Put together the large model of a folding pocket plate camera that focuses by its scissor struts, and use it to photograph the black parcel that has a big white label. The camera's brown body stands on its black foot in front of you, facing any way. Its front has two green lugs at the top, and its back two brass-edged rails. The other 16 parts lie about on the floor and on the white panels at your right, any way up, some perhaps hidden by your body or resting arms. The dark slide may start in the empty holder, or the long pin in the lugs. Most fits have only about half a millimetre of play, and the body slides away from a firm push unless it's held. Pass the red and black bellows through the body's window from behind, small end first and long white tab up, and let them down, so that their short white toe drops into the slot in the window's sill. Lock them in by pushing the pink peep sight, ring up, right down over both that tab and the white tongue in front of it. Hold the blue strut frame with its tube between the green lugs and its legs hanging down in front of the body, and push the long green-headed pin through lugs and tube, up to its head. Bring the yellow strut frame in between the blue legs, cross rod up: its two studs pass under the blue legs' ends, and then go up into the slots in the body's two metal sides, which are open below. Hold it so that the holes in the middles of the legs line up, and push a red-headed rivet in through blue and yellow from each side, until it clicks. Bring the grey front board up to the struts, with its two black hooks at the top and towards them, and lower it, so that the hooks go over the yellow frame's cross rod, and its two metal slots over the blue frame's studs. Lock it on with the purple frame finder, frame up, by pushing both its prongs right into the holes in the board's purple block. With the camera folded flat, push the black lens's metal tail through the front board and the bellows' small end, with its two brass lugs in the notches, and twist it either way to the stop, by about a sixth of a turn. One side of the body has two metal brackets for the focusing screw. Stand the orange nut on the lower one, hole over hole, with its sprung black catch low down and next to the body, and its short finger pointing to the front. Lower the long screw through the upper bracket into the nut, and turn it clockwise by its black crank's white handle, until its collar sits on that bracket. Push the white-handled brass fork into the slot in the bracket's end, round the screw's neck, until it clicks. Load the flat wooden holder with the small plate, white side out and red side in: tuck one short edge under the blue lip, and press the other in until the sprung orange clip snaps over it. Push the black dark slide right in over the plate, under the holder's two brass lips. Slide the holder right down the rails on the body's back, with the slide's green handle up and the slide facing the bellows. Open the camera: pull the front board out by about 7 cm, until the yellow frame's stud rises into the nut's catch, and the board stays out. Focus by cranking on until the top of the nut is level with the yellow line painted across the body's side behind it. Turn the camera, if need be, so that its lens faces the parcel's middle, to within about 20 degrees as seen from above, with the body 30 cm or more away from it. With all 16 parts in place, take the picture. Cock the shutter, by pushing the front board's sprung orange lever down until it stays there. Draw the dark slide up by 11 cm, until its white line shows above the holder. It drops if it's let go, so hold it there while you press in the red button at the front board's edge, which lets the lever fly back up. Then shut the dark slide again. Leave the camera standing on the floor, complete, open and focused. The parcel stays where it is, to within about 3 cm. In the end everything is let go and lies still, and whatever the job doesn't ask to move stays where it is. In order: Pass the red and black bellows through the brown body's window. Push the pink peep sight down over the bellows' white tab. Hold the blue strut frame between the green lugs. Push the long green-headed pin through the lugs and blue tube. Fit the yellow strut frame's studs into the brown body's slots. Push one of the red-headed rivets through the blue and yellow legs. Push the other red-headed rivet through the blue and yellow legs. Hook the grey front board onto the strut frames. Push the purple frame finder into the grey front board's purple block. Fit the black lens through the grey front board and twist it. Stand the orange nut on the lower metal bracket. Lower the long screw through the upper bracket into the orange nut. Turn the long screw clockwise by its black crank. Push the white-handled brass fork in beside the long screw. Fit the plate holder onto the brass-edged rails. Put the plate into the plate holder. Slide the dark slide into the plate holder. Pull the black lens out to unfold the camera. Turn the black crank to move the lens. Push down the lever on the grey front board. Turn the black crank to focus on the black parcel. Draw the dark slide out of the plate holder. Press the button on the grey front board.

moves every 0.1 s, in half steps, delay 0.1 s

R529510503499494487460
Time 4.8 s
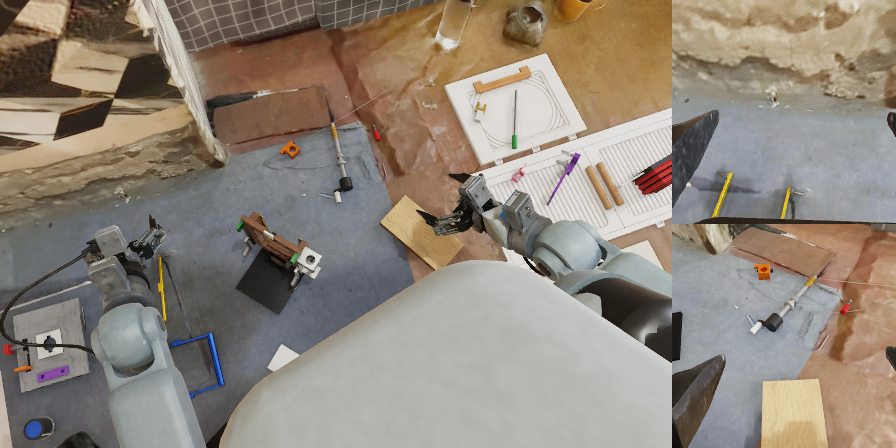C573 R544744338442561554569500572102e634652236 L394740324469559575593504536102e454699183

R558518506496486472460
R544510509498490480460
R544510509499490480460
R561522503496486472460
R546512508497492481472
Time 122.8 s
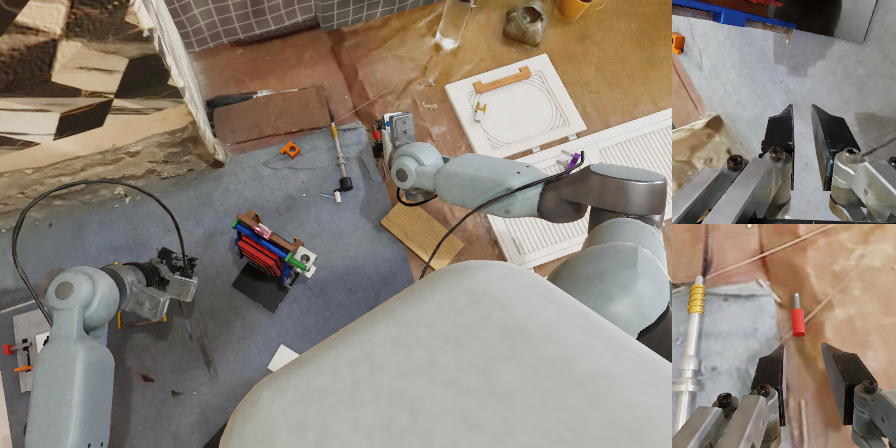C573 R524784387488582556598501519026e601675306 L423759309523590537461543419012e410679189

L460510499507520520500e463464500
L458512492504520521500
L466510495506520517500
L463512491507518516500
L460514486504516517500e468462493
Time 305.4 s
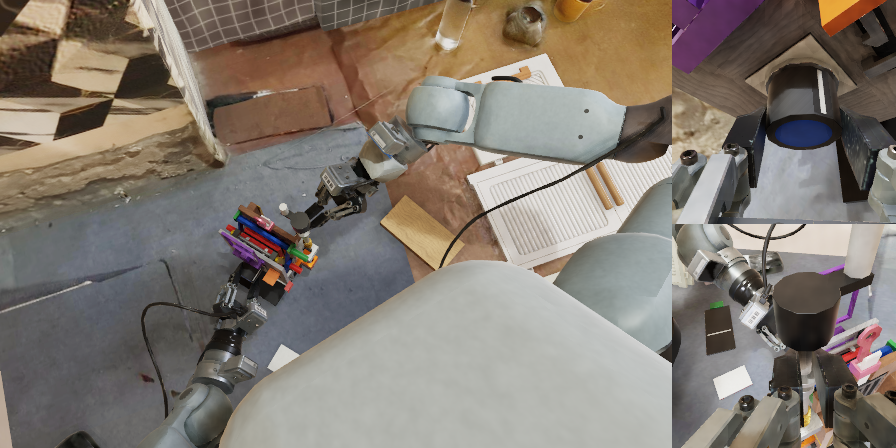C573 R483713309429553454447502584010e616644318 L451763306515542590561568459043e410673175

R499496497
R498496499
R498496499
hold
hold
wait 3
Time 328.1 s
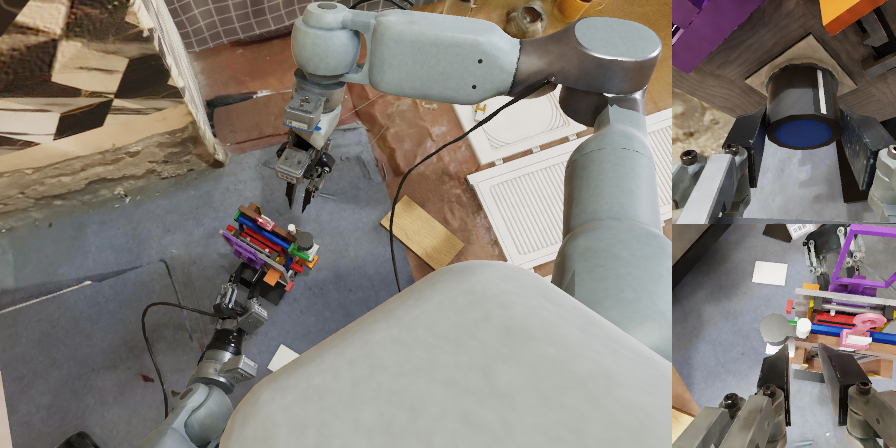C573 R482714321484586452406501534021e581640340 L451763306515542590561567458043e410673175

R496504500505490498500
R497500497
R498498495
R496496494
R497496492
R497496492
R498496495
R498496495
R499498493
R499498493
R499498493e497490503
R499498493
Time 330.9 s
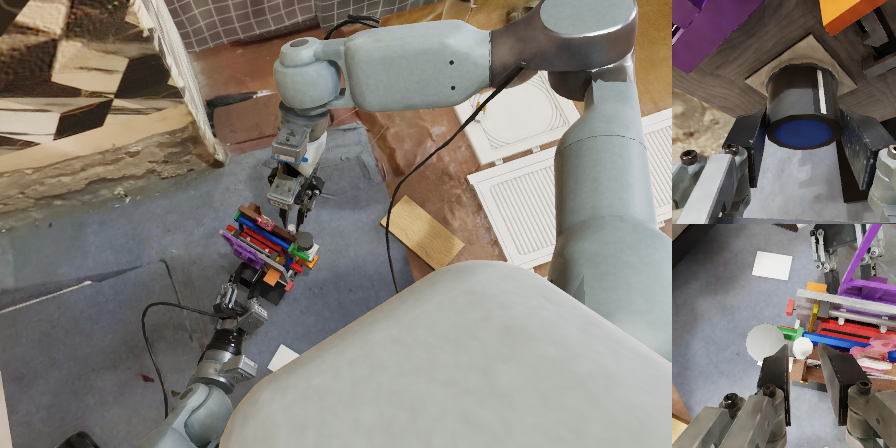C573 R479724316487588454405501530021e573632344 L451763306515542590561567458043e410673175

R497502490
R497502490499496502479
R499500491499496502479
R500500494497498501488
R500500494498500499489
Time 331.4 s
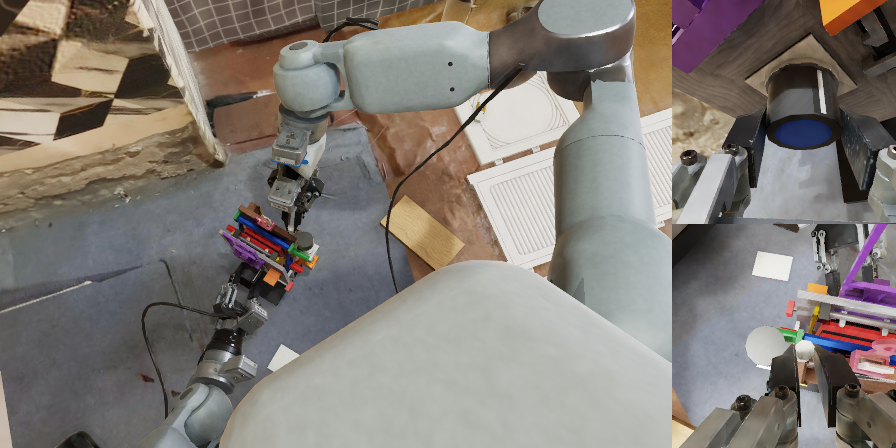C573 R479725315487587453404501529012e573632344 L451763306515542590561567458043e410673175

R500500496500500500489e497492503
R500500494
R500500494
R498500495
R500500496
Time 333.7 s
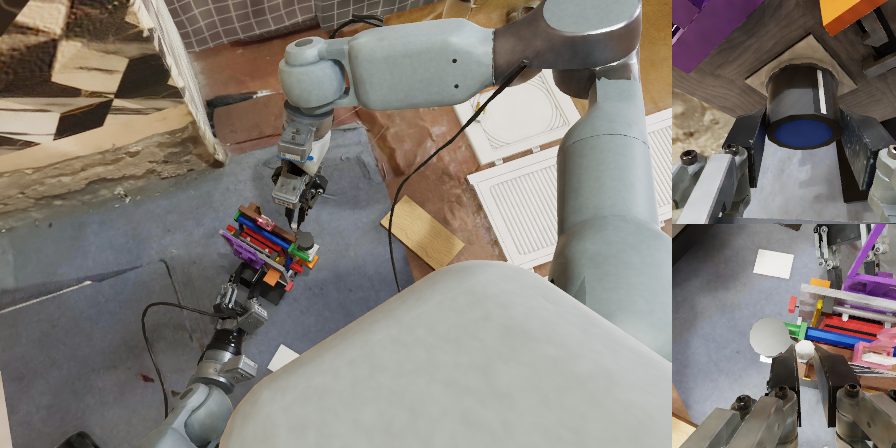C573 R481725317486587453404500529012e574630344 L451763306515542590561567458043e410673175

R520500504e511482500
R520500499e510482502
R520500498
R519500495
R518500492
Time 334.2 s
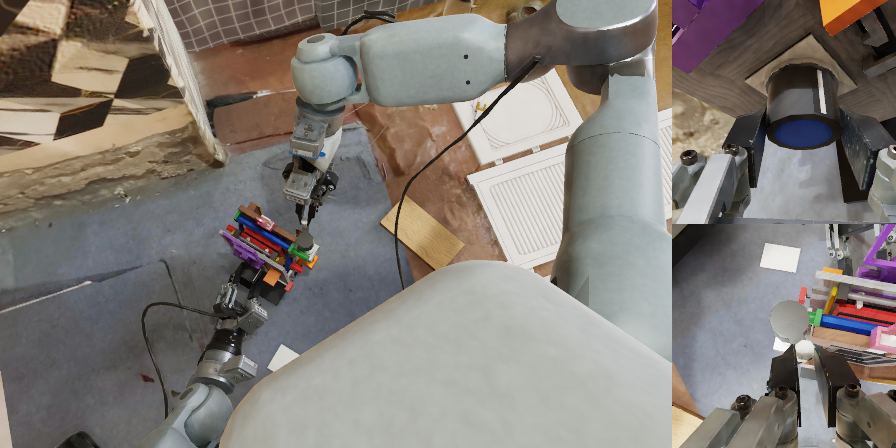C573 R486725318486588454404501530012e578628343 L451763306515542590561567458043e410673175

R517500490
R516500487
R515500485
R514500482
R512500481
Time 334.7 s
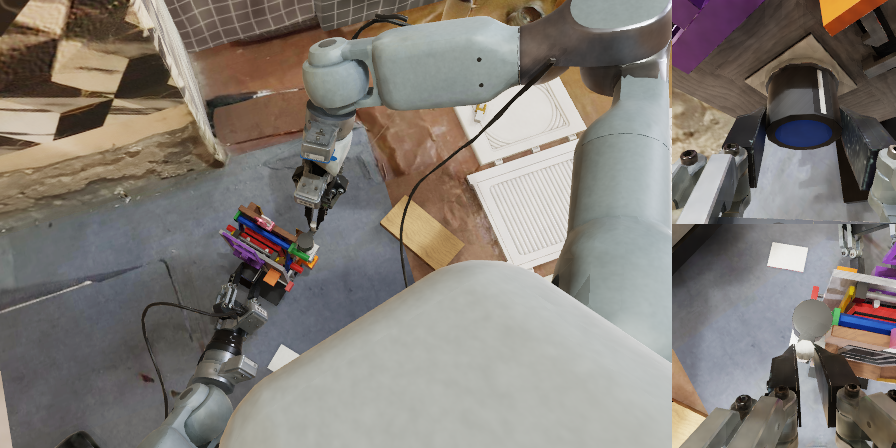C573 R490725316486588454404501529012e581627343 L451763306515542590561567458043e410673175

R510500480e506490500
R509500478e504490500
R508500475
R506500474
R501498477
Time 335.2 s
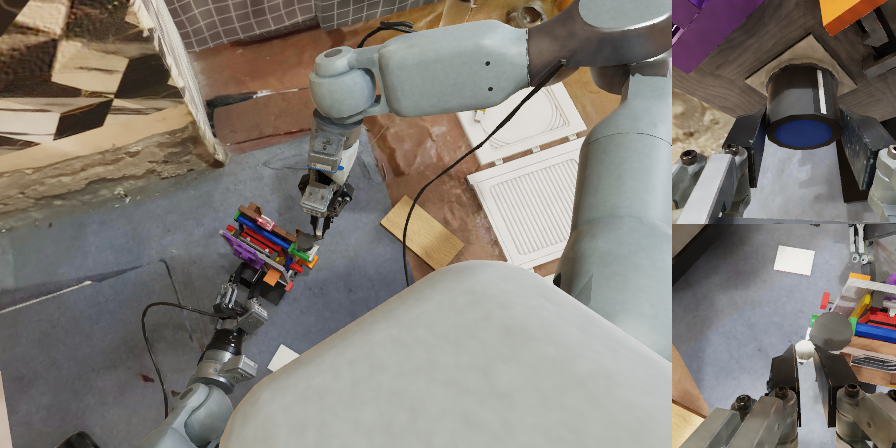C573 R492726313487588454404501529012e583626342 L451763306515542590561567458043e410673175

R499498476
R496498477
R494498478
R491498479
R489498478
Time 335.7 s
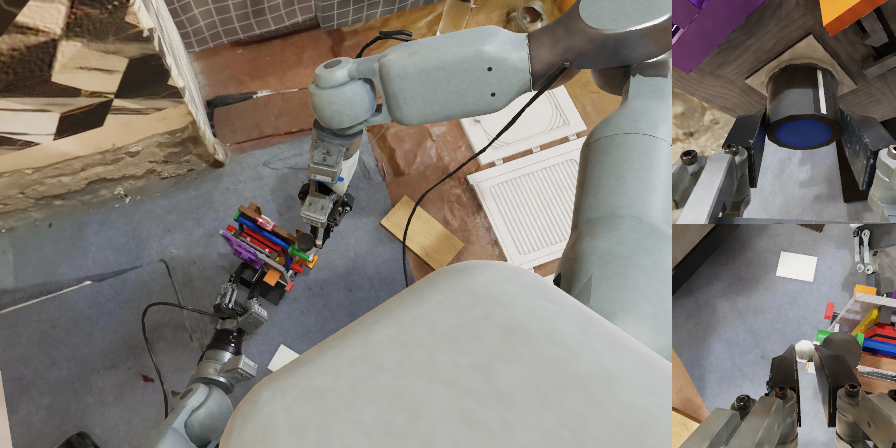C573 R491726309487588454404501530012e583626342 L451763306515542590561567458043e410673175

R492498484
R491498485
R491498485
R490498487
R489498489
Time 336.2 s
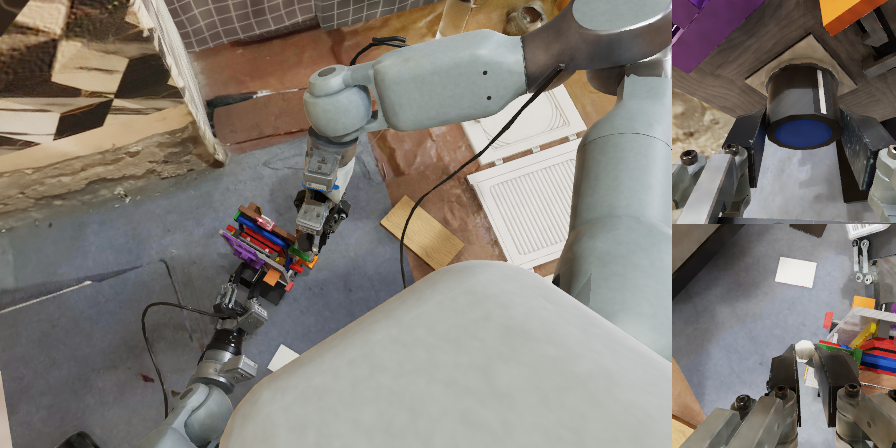C573 R490726306487588454404501529012e581627343 L451763306515542590561567458043e410673175

R486498488
R487498488
R494498493
R498498495
R498498495
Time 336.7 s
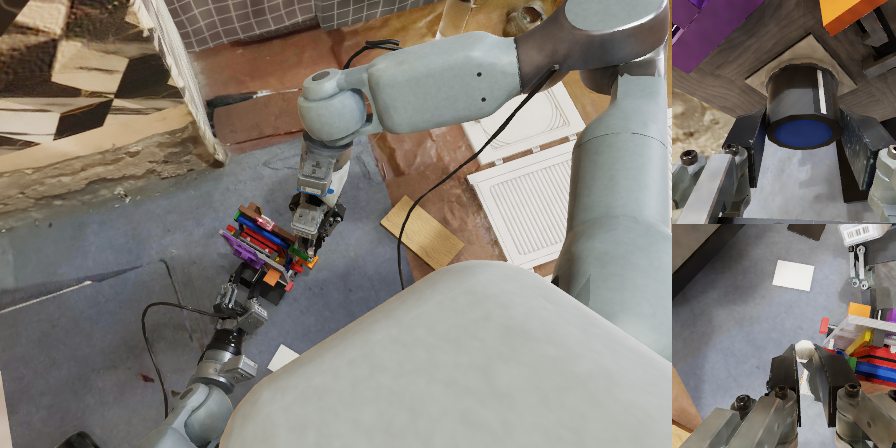C573 R488726305487588454404501529012e580627343 L451763306515542590561567458043e410673175

R498498495
R498498495
R498498495
R500498496
hold
hold
R499500497498500499514
R499500497498500499513
R501500498500500500510
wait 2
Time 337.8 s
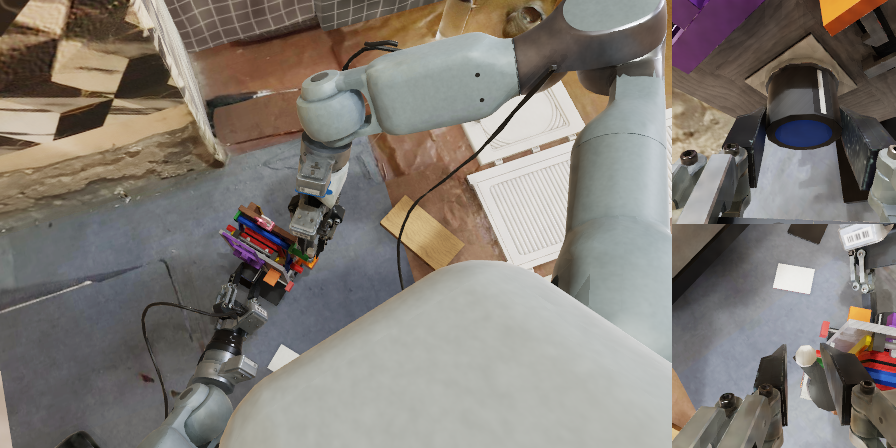C573 R488726304487587453404501529024e580627343 L451763306515542590561567458043e410673175

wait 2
R503478514
R506454526
R507446546499508502506
R512450555498514504506
R518478561498526504505
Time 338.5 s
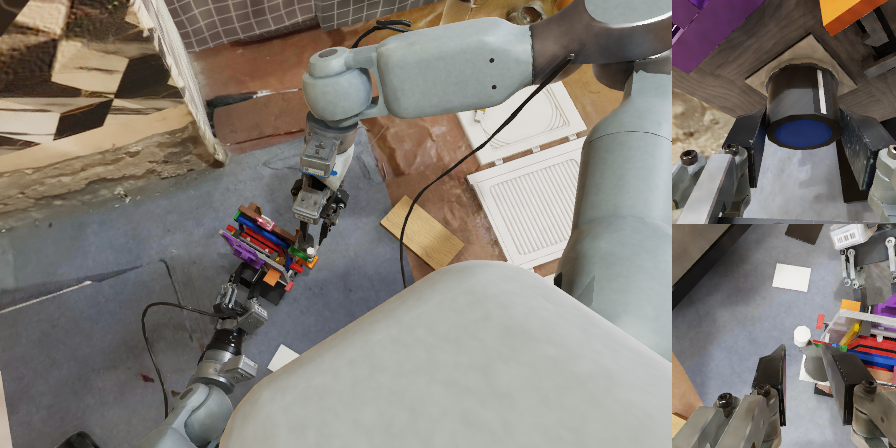C573 R490717311484587453406501534028e586624341 L451763306515542590561567458043e410673175

R517502563498534504500
R520516562497538503500
R521516560497538503500
R520514562497538503500
R520514562497538503500
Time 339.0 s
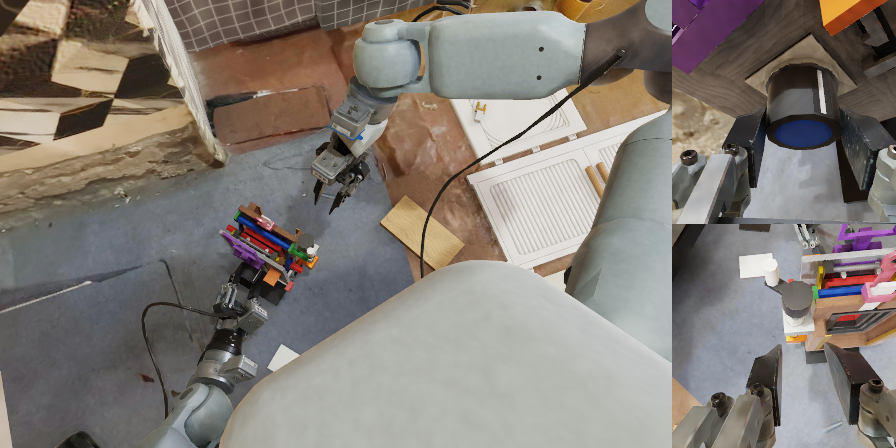C573 R495719326466585459422499562030e599623336 L451763306515542590561567458043e410673175

R520514562498538504500e546514471
R523514561498538506500e544514471
R521514560496538505500
R522516563497538503500
R520514562497536503500
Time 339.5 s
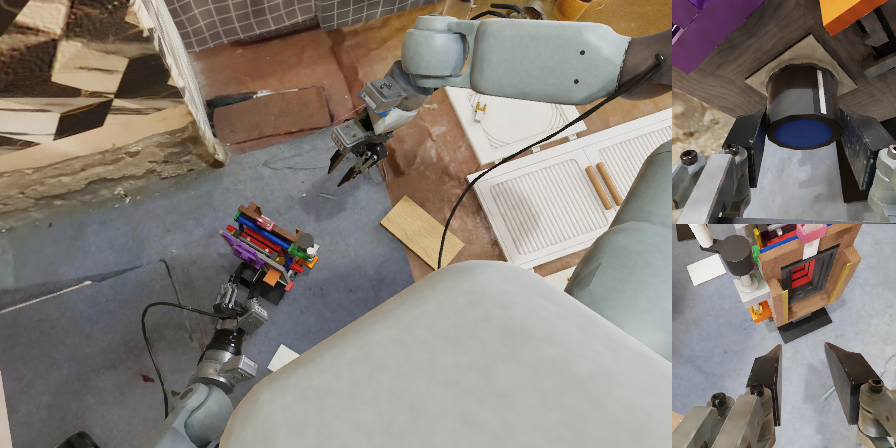C573 R499722341451582472447498585030e610625329 L451763306515542590561567458043e410673175

R523516561497536503500
R524516562497538503500
R525516560497538503500
R526518558497536503500
R527518554497536503500
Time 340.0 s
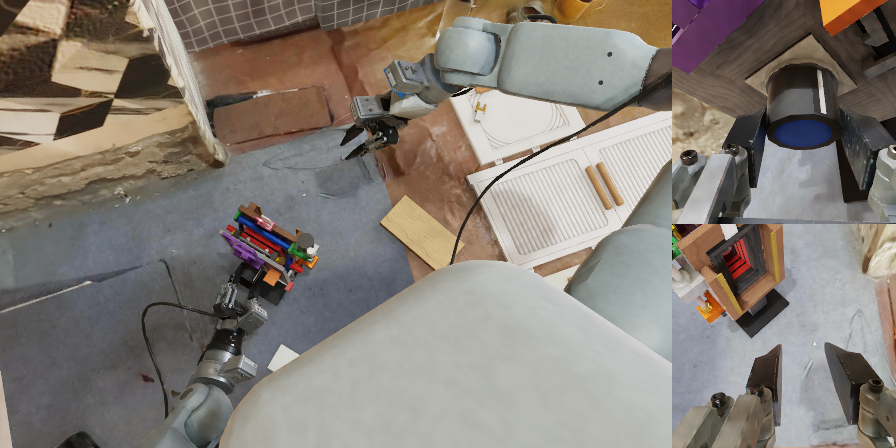C573 R504726355441580487478500598030e616625324 L451763306515542590561567458043e410673175

R532520554497536501500
R531520551497536501500
R532522548497536501500e516510481
R536522545496536500500e516510483
R536522543496536500500
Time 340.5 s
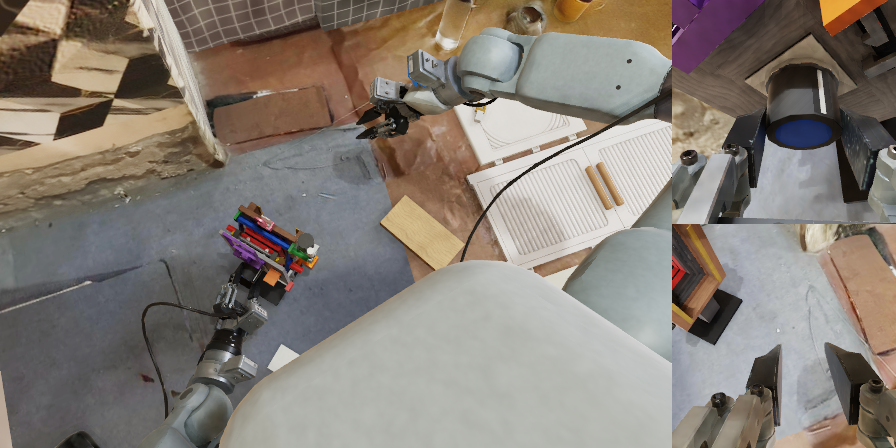C573 R511731367438579505512502599030e620626320 L451763306515542590561567458043e410673175

R536524543497534501500
R542528541496536500500
R545530542494538500500
R549530539494538498500
R551532538496538498500
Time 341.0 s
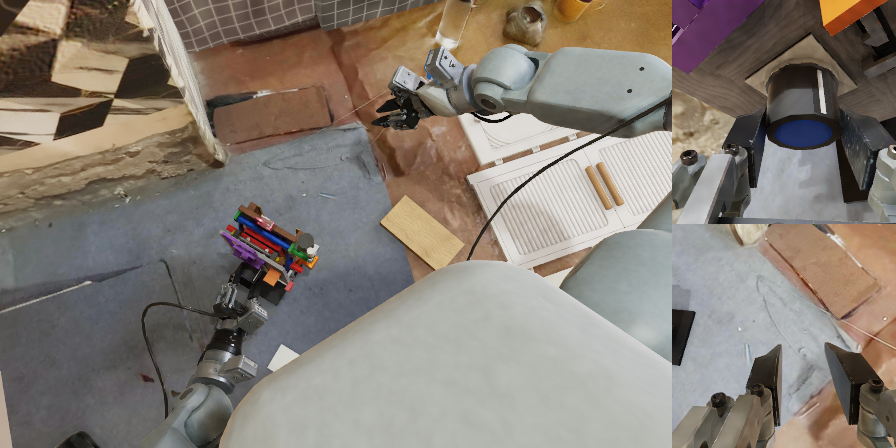C573 R520738378443579522544506590030e622627318 L451763306515542590561567458043e410673175

R554534533496538498500
R556536532494538498500
R560538529493538497500
R560538529495538496500
R560538522495536496500
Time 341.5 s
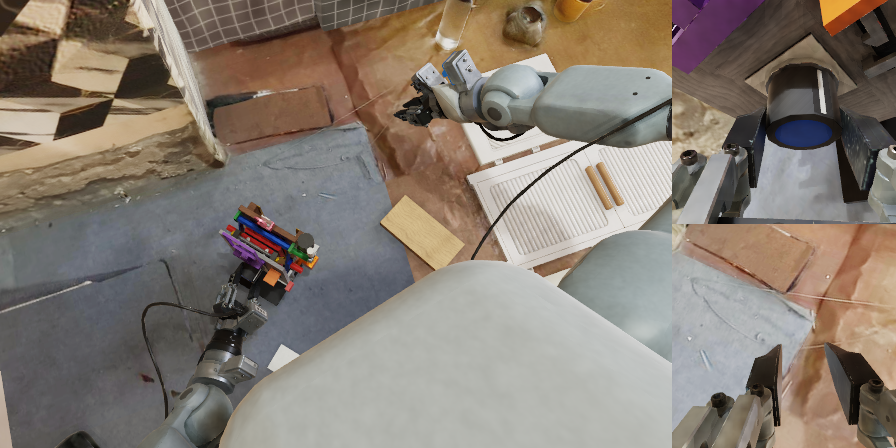C573 R534746386456582537573509568030e623628316 L451763306515542590561567458043e410673175

R558540517493534497500e503520493
R534524512496520498500e502516494
R536524513497522497500
R547532517494530498500
R535526510496520498500
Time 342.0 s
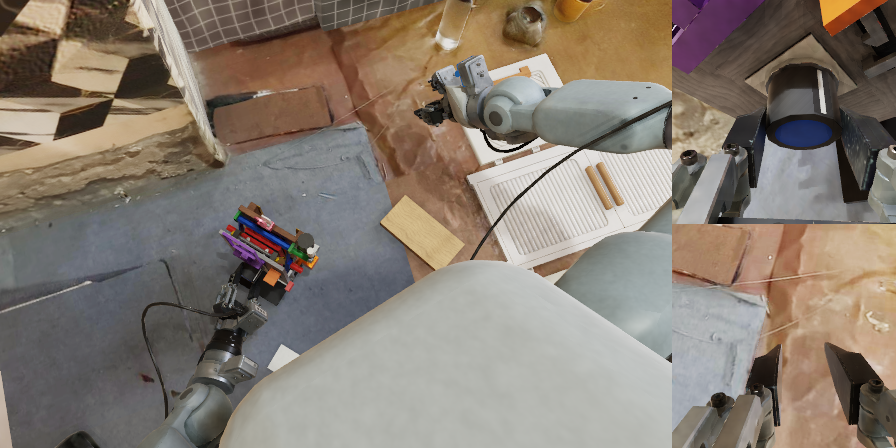C573 R546754390468585543588510547030e623631316 L451763306515542590561567458043e410673175

R540526514497522497500
R549532518494532498500
R536526513496520498500
R538524513497520497500
R549532518495530496500
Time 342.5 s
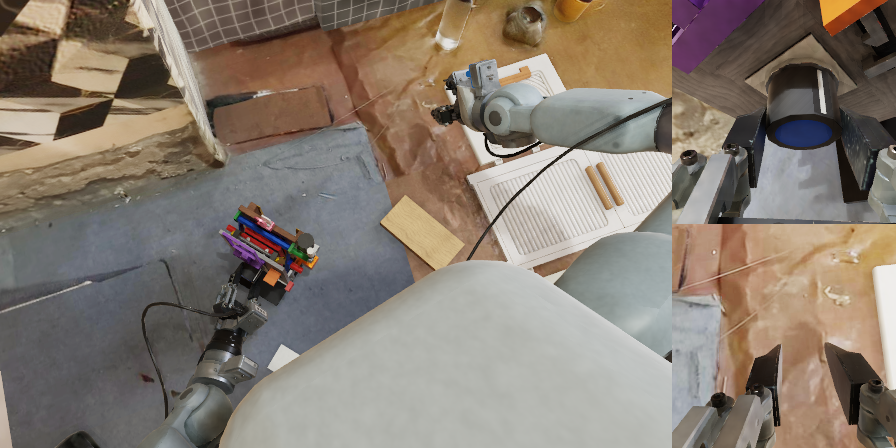C573 R556761393479587545596509527030e622634316 L451763306515542590561567458043e410673175

R534524512496522498500
R538524513496522498500
R551532519495530496500
R538526513497520497500e493524497
R537524515496522498500e493526497
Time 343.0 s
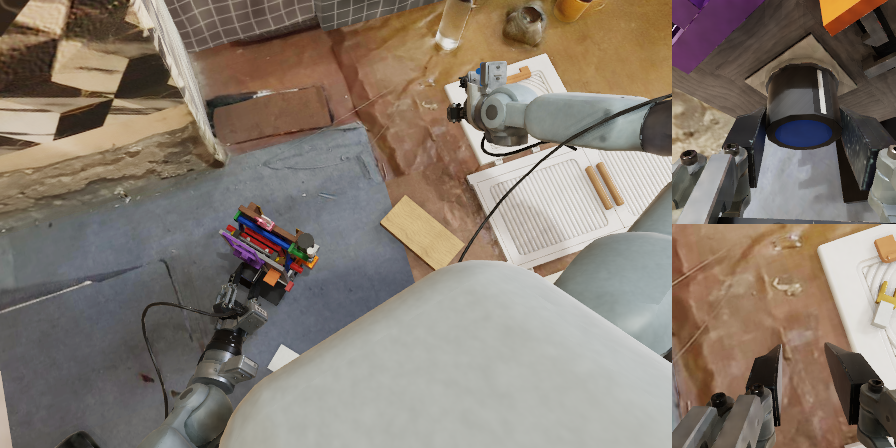C573 R566768396491589545600507505030e619638317 L451763306515542590561567458043e410673175

R553532517494532498500
R540524514497522497500
R538522513497520497500
R538524513496524498500
R540524514497522497500
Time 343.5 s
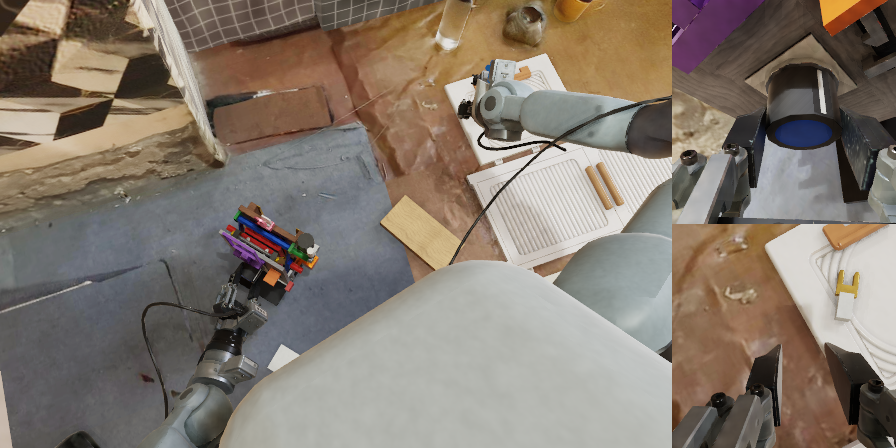C573 R576774400503591541598505483030e617643318 L451763306515542590561567458043e410673175

R524514510499512497500
R518512509498510499500
R519514508498514499500
R520512508498512499500
R517510507500510500500
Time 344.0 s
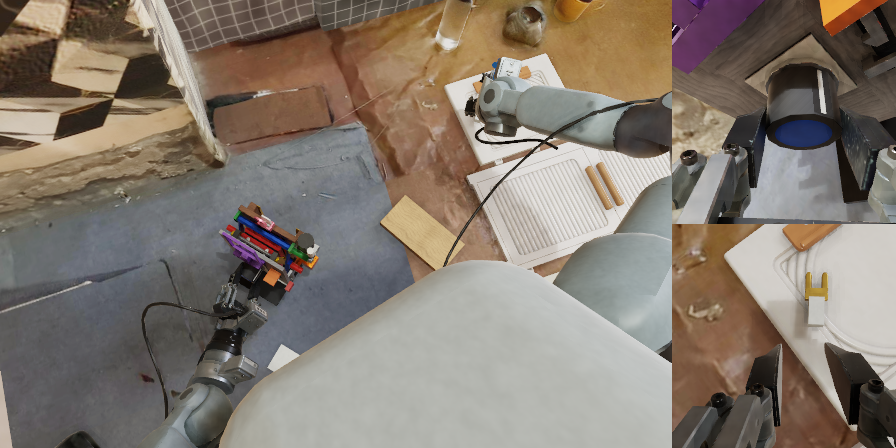C573 R581778402509592539596503472030e614646319 L451763306515542590561567458043e410673175

R515510506500508500500
R512510503498508499500
R511508505498508499500
R512508507498508499500
R508506506
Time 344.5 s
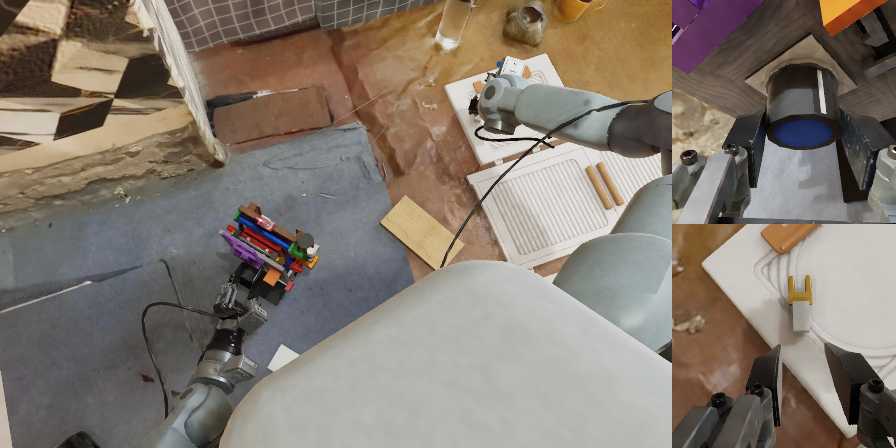C573 R585780403512592537594502466030e613648319 L451763306515542590561567458043e410673175

R502502505
hold
R497500501
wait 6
R499528513
R503554525499500497500
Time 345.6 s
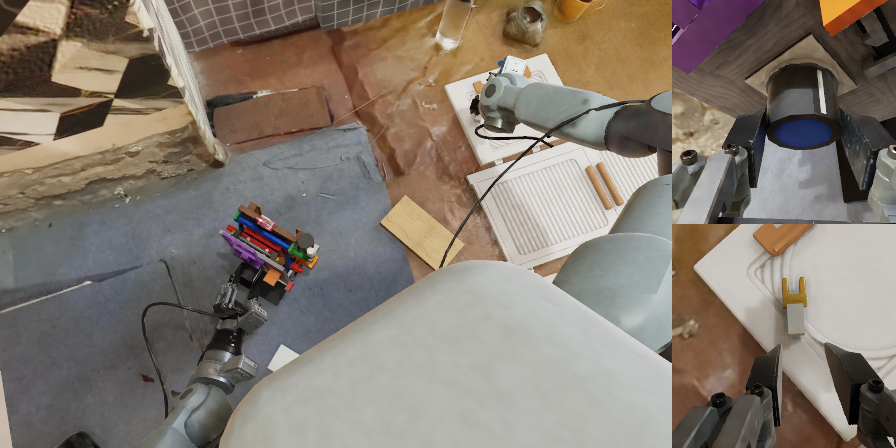C573 R585782404512592537594502465030e610650320 L451763306515542590561567458043e410673175

R508542518
R517534518
R519540523499500497500
R513544516
R515534515
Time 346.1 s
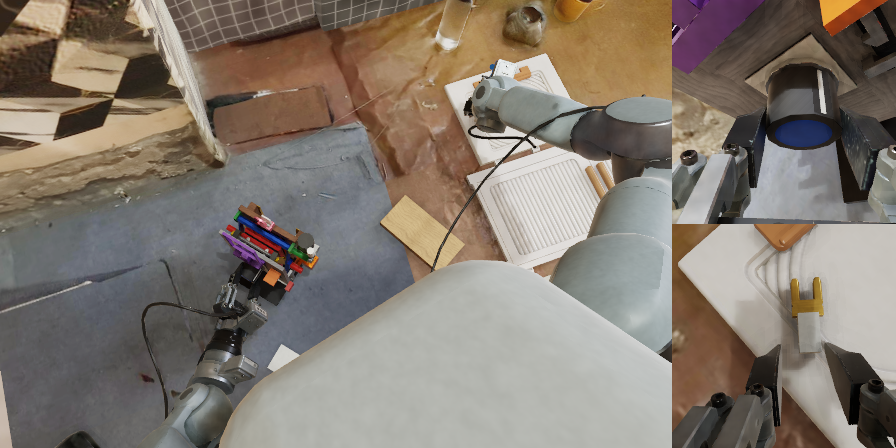C573 R584794408512593536594501465030e601658322 L451763306515542590561567458043e410673175

R517518511
R512514498
R503506497498498499477
R505502498499500497477
R504502500501500498485
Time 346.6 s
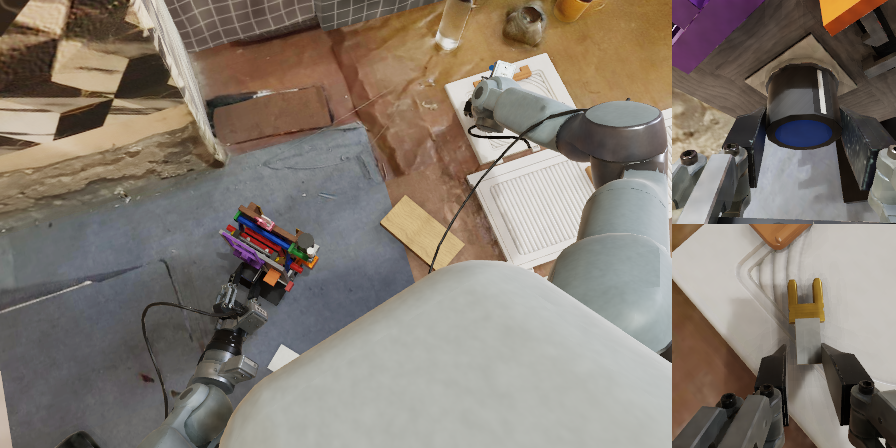C573 R587796410513593535594500465016e597662322 L451763306515542590561567458043e410673175

R500502500500498500492
R503502499500498500492
R504500500501500498492
hold
R503502497
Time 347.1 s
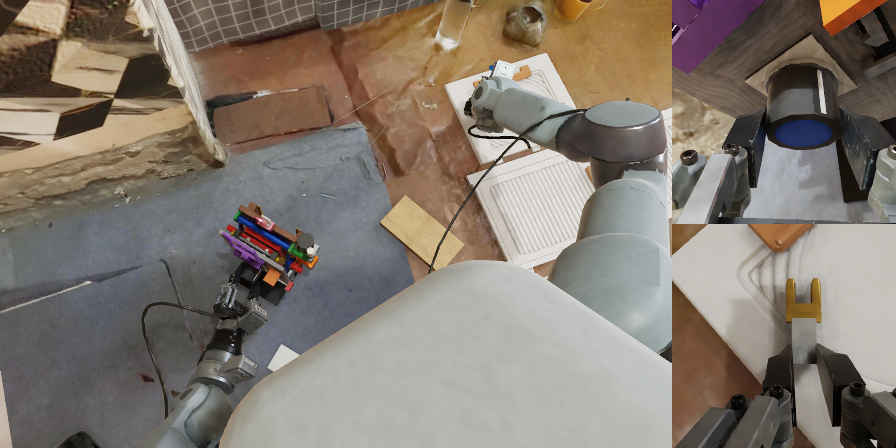C573 R586796410513592536594500465016e599660322 L451763306515542590561567458043e410673175

R502474496
R502444496
R499414502
R490402504
R484440502e538472487
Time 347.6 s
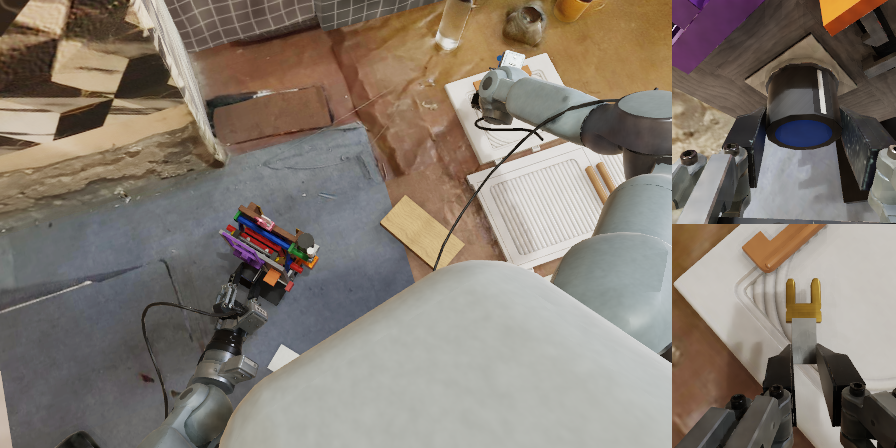C573 R589781410515592536593499464016e606654322 L451763306515542590561567458043e410673175

R485480500e513500490
R490504494
hold
hold
hold
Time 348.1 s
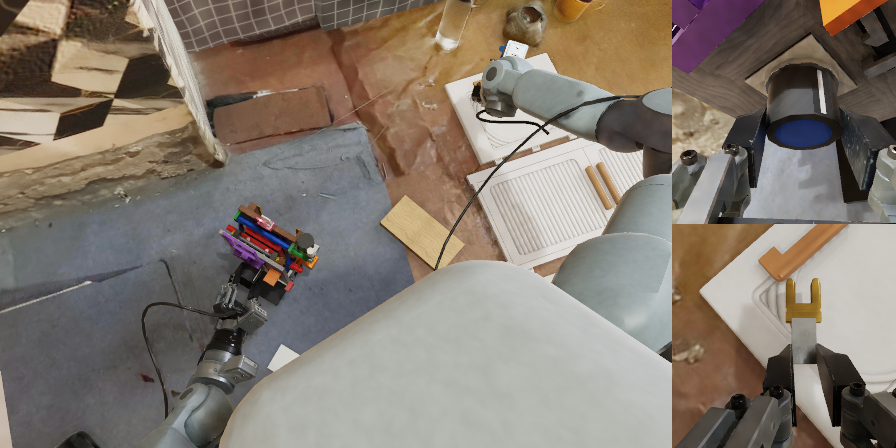C573 R587779410513592536594500465016e610650320 L451763306515542590561567458043e410673175

hold
R481494477500492500490
R462488454502482501490
R451486441501478503490
R464494455499486502490
R462494456501486503490
